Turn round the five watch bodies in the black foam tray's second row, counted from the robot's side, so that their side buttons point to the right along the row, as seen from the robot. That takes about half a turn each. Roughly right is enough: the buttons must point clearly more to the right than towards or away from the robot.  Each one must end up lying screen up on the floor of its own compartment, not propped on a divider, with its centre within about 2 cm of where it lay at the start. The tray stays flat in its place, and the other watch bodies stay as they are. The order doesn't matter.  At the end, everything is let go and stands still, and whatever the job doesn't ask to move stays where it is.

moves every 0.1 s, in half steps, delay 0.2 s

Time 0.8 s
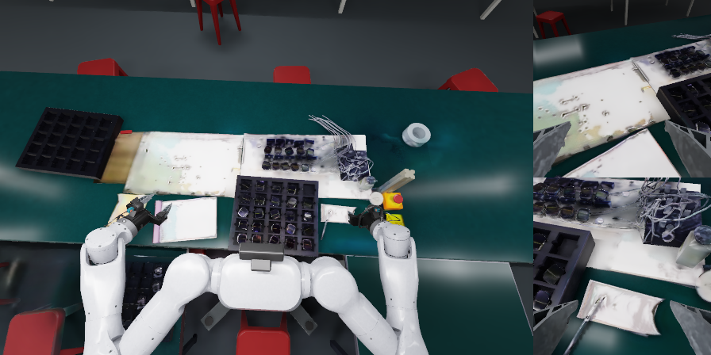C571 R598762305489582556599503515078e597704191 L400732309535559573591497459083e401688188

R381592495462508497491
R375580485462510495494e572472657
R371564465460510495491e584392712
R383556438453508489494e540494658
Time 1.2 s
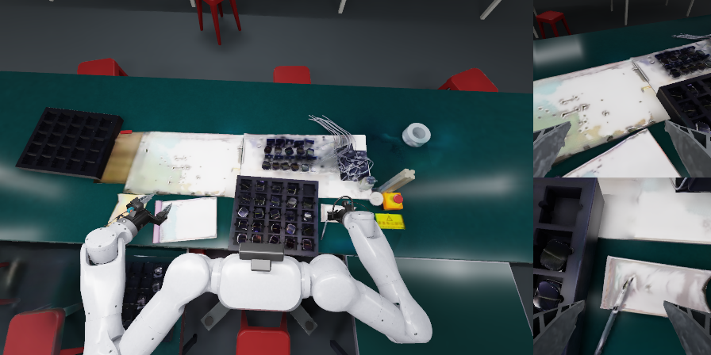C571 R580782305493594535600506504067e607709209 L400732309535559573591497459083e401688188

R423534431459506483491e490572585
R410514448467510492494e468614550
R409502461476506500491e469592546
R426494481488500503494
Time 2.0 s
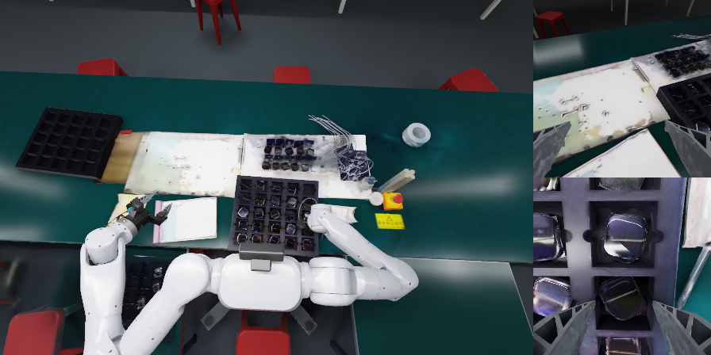C571 R552792289501600500600499493050e609720236 L400732309535559573591497459083e401688188

hold
hold
hold
R499508492500460502500
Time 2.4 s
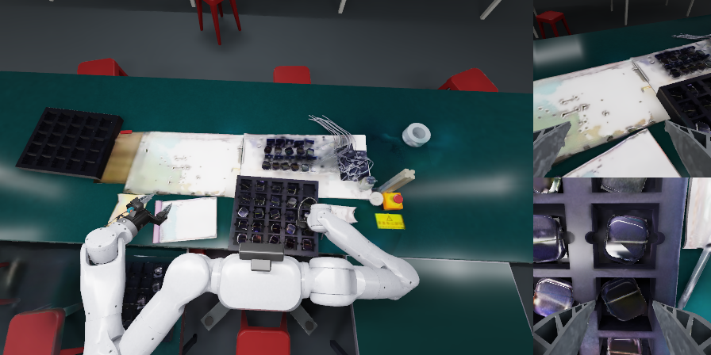C571 R552792290501600500600499493050e610719237 L400732309535559573591497459083e401688188

R499514488500418502500
R505518482498404498500
R503518482498404498500e533380594
R518516497502442494500e523410574
R523518506504464496500e511446545
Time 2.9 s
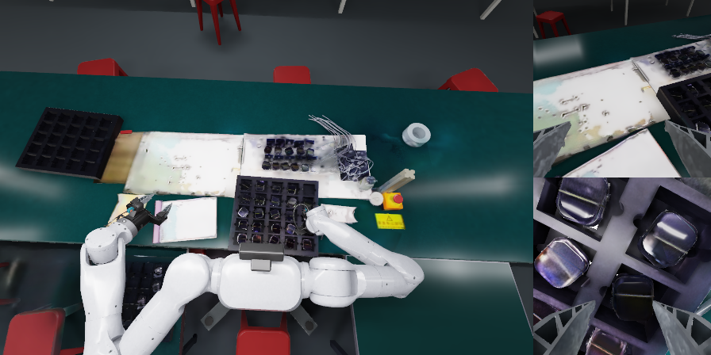C571 R549795286497600499590503543050e612713240 L400732309535559573591497459083e401688188

R524520504502482494500e505474520
R526522502499498492500
R526524502499502492500
R500500500500500500500
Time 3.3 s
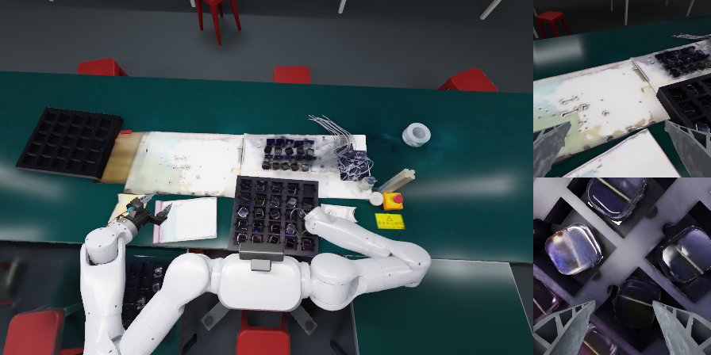C571 R548796287496600500579503561050e614705248 L400732309535559573591497459083e401688188

hold
R504494498
R508486495
R504480494
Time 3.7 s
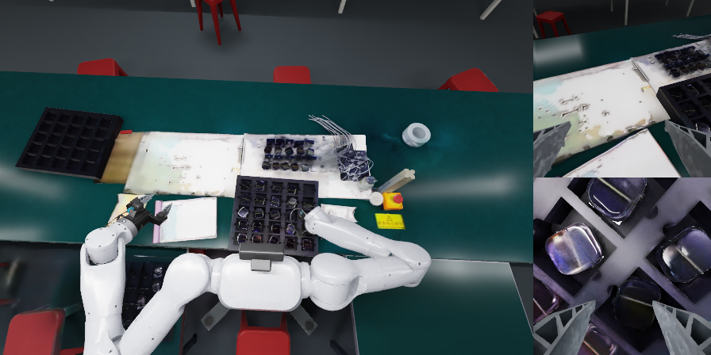C571 R548796287496600500579503561049e614704248 L400732309535559573591497459083e401688188

R500484500500500500489
R500492502502500500489
R502496502
R502498502500500500504
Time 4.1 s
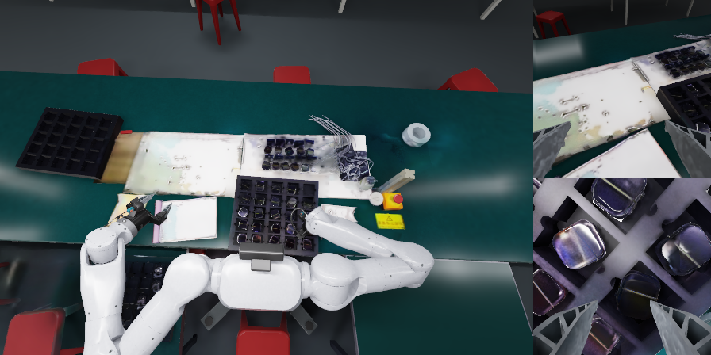C571 R549793286496600500579503561042e615702248 L400732309535559573591497459083e401688188

R502510502500500500510
R502522502500500498508
R500508498498500498509
R500486498500500500506
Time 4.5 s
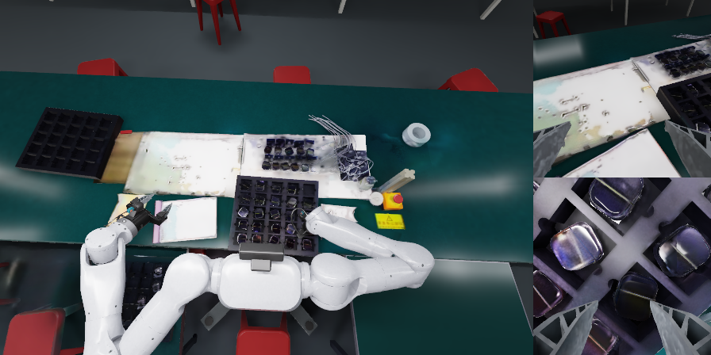C571 R549794286497600501579502561046e615702248 L400732309535559573591497459083e401688188

R504482504502522500496
R510488505500548498500
R515490507500568496500
R517490509500578494500
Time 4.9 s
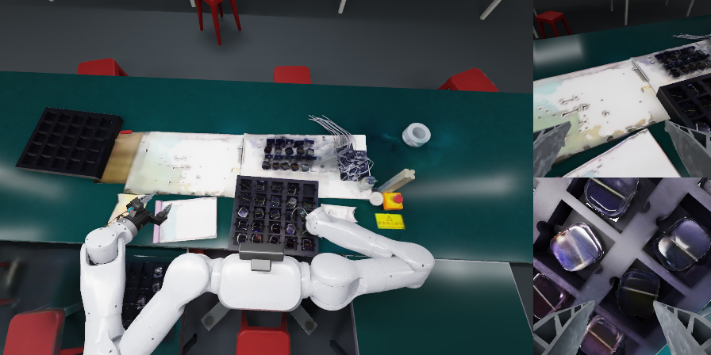C571 R549793285497600500586503550049e615702247 L400732309535559573591497459083e401688188

R517492507500570494500e499512484
R512492505500560496500e499514482
R501500492498532500500
R500502494500506500500
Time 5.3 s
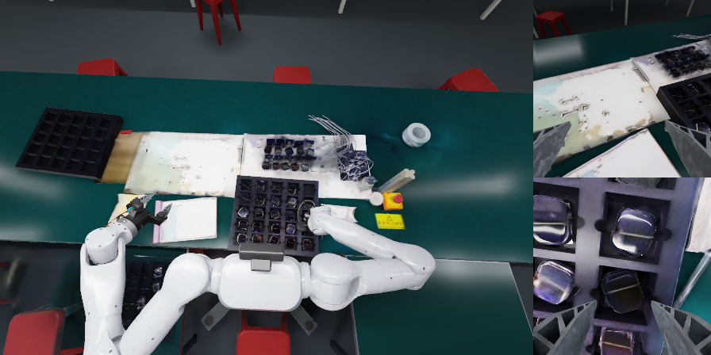C571 R552791288500600501600500500047e615702246 L400732309535559573591497459083e401688188

hold
hold
hold
hold
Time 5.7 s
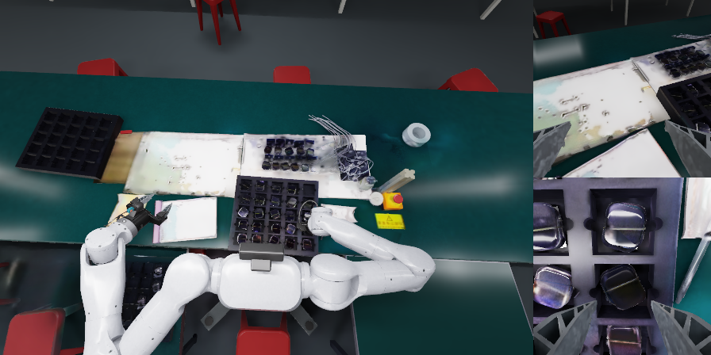C571 R552791287500600500600500492047e615703245 L400732309535559573591497459083e401688188

R502500502500500500512
R500500502500500500512
R500500500500500500508
hold
hold
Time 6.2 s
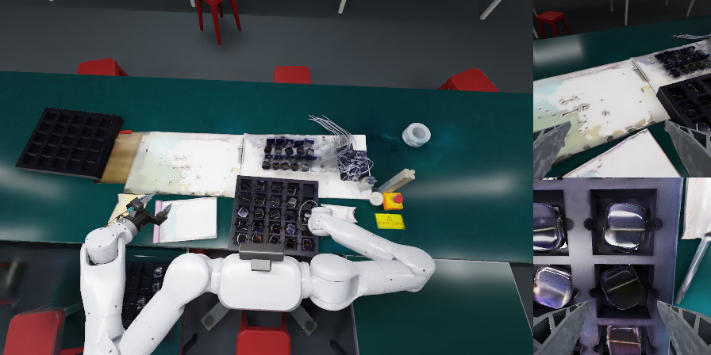C571 R552791287500600501600500492058e615703245 L400732309535559573591497459083e401688188

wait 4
R500500500500500500495
R500500500500500500495
hold
hold
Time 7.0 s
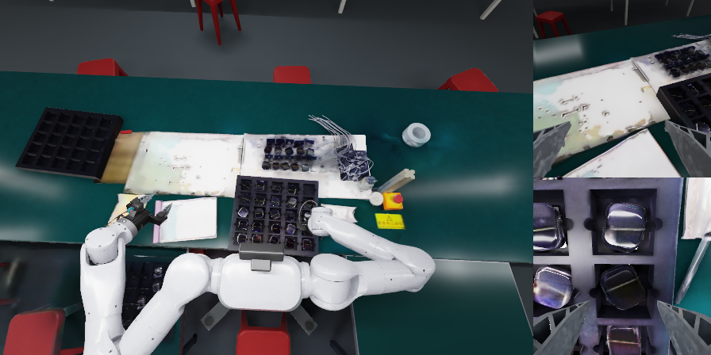C571 R552791287500600501600500492056e615703245 L400732309535559573591497459083e401688188

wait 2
R500508500500460500494
R500518500498418500494
R500522498498406500500
R498522500498406500500
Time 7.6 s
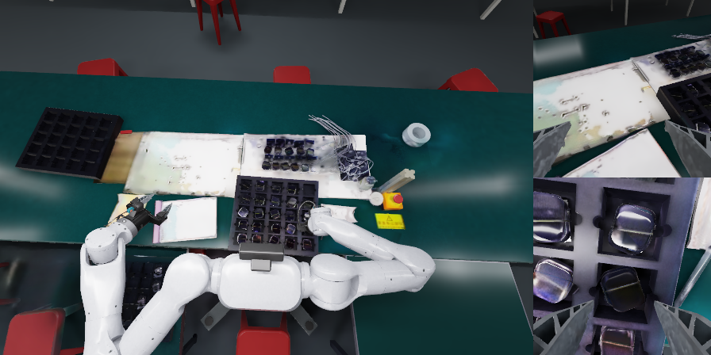C571 R552792287500600501599500514051e615703245 L400732309535559573591497459083e401688188

R498524496498448500500
R503518508502486498500
R502518506
R498518500
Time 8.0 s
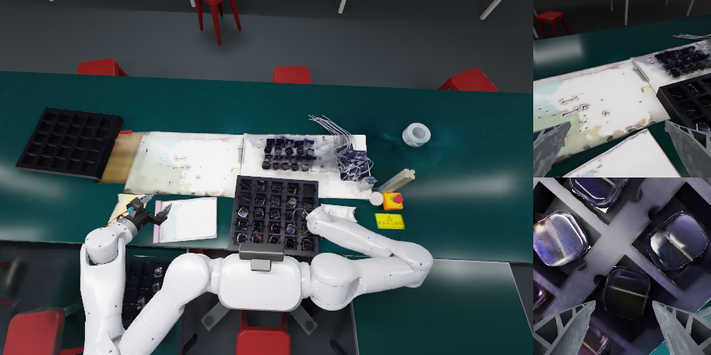C571 R552797286500600500581500559049e615703248 L400732309535559573591497459083e401688188

R500512498e497516492
R500506498e497514492
R500506496498500500494
R502504498498500500494
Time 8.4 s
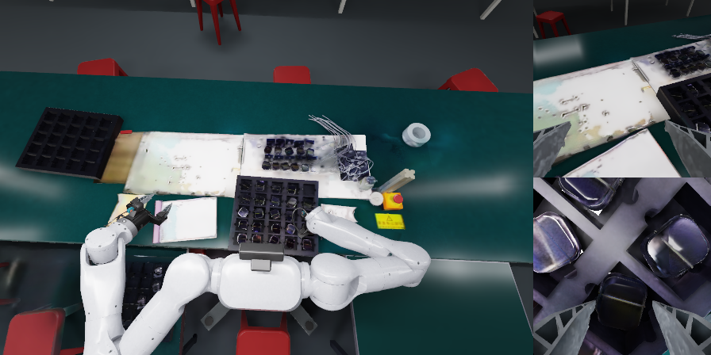C571 R552799287500600501580499559049e614705248 L400732309535559573591497459083e401688188

R502500500500480500500
R504500500510466505500
R504498500506478504500
R506498496
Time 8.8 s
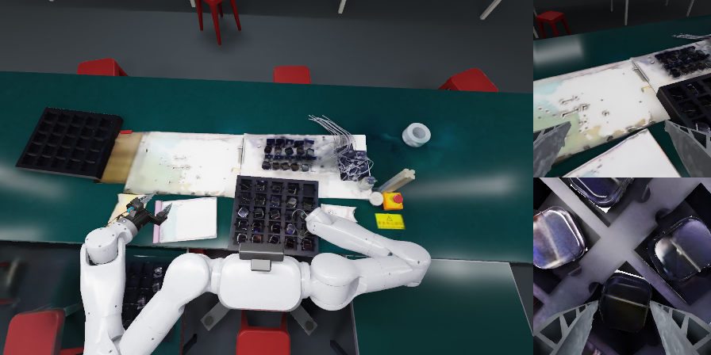C571 R552800287498600502575500567045e614704249 L400732309535559573591497459083e401688188

hold
hold
hold
hold
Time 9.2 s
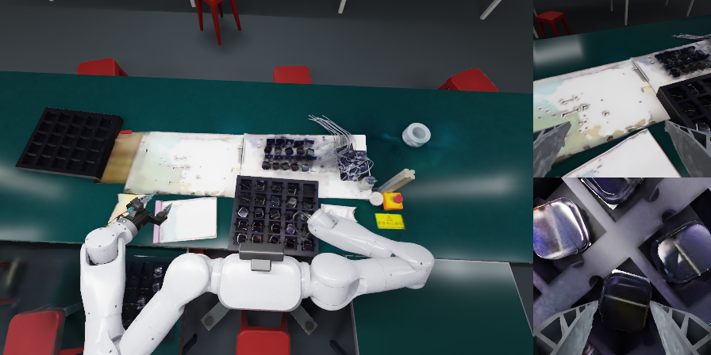C571 R552800287497600504571500571045e615702248 L400732309535559573591497459083e401688188

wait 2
R498502500496510496500
R498502502491520493500
R496504504496516496500
R496506506500510500500
R498506502500506500494
R500504500500502500494
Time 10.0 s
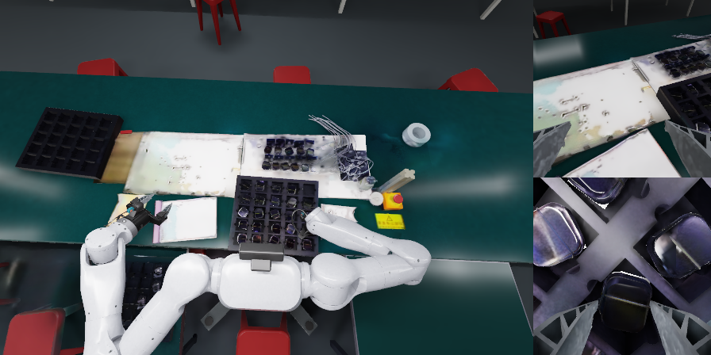C571 R552800287500600500578500563045e614704250 L400732309535559573591497459083e401688188

R500502500500500500494
R500502500500500500505
hold
R498502500500500500490
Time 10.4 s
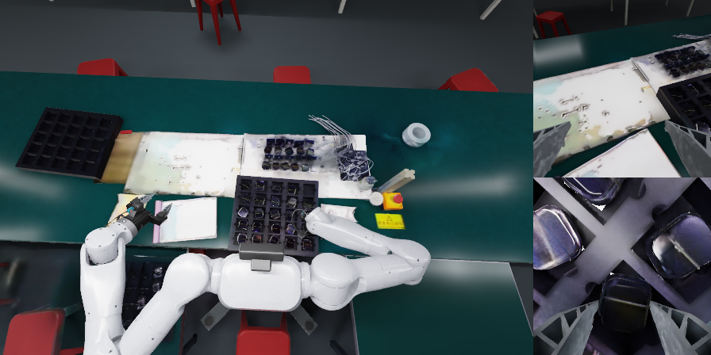C571 R552800287500600500579500562044e614704250 L400732309535559573591497459083e401688188

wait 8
R500496500
R498488500502500502490
R498470500504500506490
R500458504507502510490
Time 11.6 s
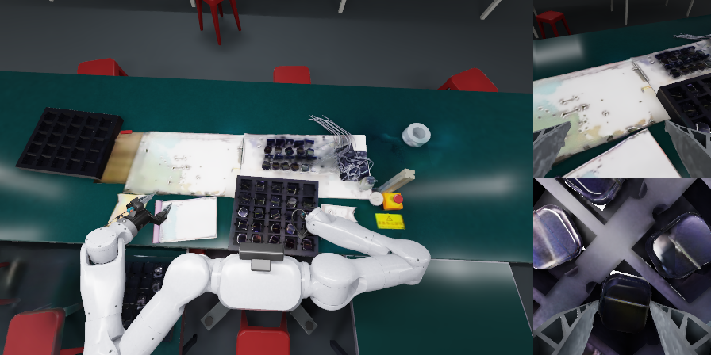C571 R552800287500600500578500562043e614703249 L400732309535559573591497459083e401688188

R504450506507502510490e511464455
R504446506509500511490e511460453
R504460496507498510490
R506470494504496506490
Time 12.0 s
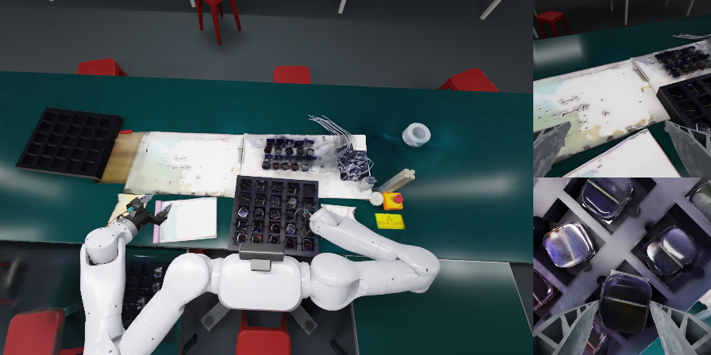C571 R551791288493600505578503562043e616698244 L400732309535559573591497459083e401688188

R504482500
R504494504
R500498504
hold
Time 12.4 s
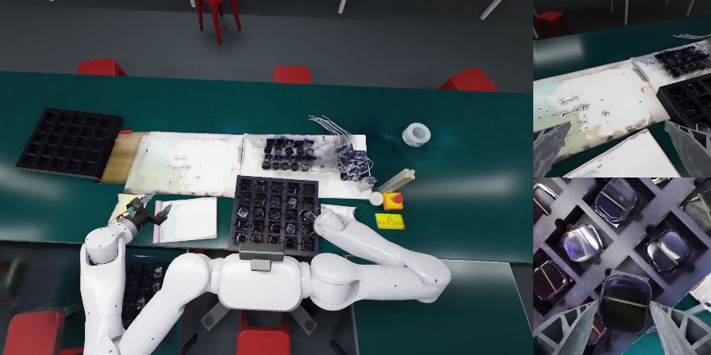C571 R552786286489599507576504564043e617691239 L400732309535559573591497459083e401688188

hold
hold
R500500506e500498498
R505500510504502500490e500496496
R511500515508500499490e501490492
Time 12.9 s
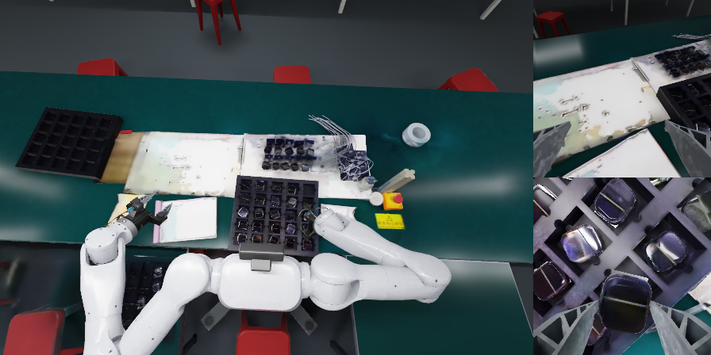C571 R552786287489599507577504564043e617691239 L400732309535559573591497459083e401688188

R520498521512500497490e501484490
R524496528514500497490e501482488
R528494532518496495490e501476488
R535490538520494495490e499472488
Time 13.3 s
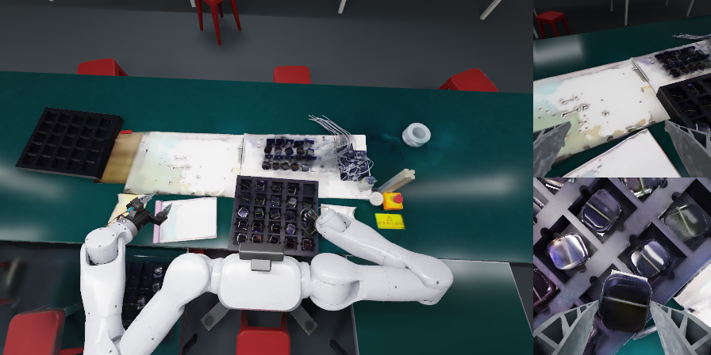C571 R554785291490598515576498564043e617689237 L400732309535559573591497459083e401688188

R535490536520490493490e499466490
R537488537521486490490e497462492
R533486534521478490490e498458496
R530482532521472488490e496454498
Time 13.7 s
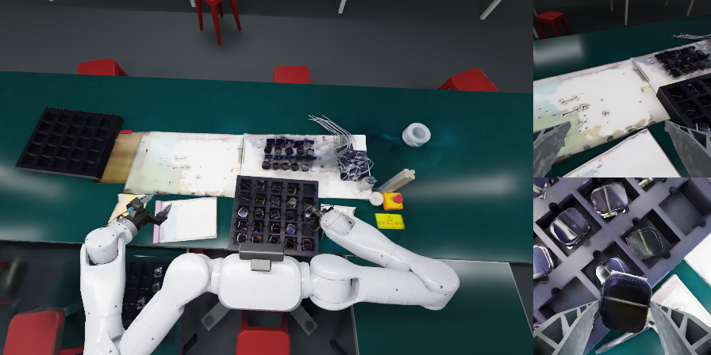C571 R560782301492595530572484568043e617684235 L400732309535559573591497459083e401688188

R522480528519466487490e494452504
R512480523517460485490e493450513
R501484516515452483490e489450521
R492490505509444481490e488450527
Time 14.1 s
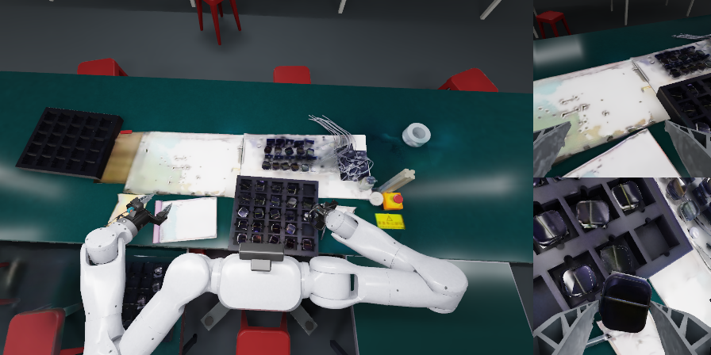C571 R563777309490589544553467578043e616675236 L400732309535559573591497459083e401688188

R483498491505438480490e487452535
R477504482500432478490e485456541
R474512468496430478490e481460547
R473518460492426477490e480464554
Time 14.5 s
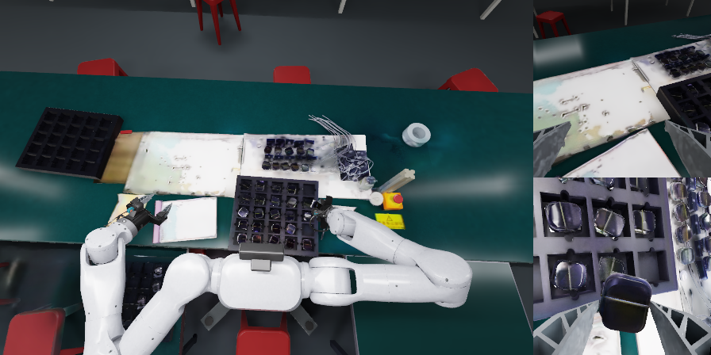C571 R560774311482587546511456589043e613666241 L400732309535559573591497459083e401688188

R476524450488424475490e478472560
R480528445488424475490e478478562
R486532443486424475490e477486564
R490532445486424475490e477492566
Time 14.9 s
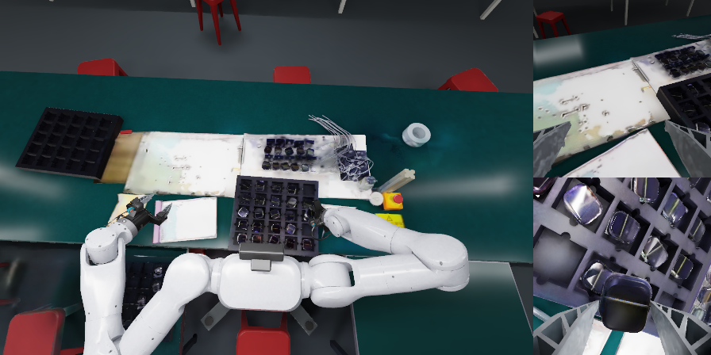C571 R554777303476592530455462581043e610659251 L400732309535559573591497459083e401688188

R496530448488426475490e475498564
R501528454488430477490e476504560
R501526462490436479490e476508558
R502524472493442480490e478512554
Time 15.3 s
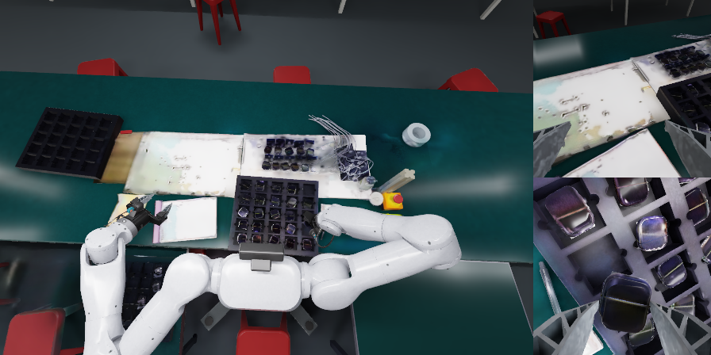C571 R552782293482598510414479546043e605658264 L400732309535559573591497459083e401688188

R502520476495446482490e479514548
R501516484497452486490e481514541
R499514490497460488490e485514535
R498512494497468490490e486514529
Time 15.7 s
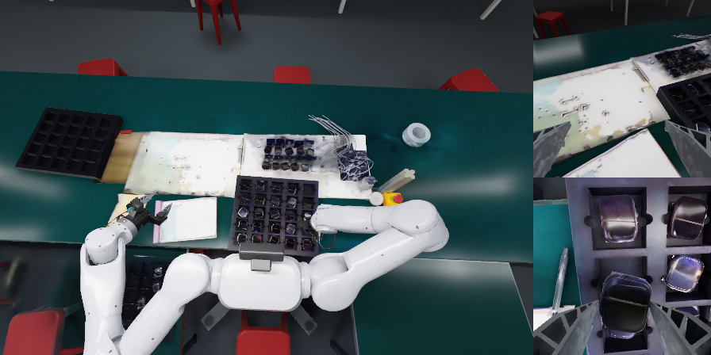C571 R553786288494600502400494507043e601660273 L400732309535559573591497459083e401688188

R498510496500478494490e489512521
R498506498500488496490e495508512
Re498504506
hold
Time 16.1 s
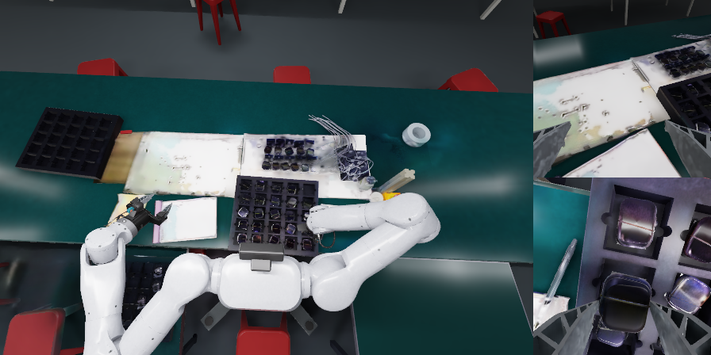C571 R552788287499600501401499487043e598662278 L400732309535559573591497459083e401688188

hold
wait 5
R502518496
R501538490
R501542488
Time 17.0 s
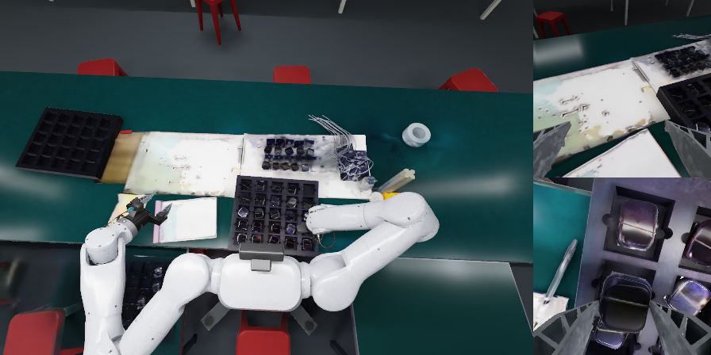C571 R552789287500600500401500486043e598663279 L400732309535559573591497459083e401688188

R499538492
R500526498
R500518498
R498510500500500500506
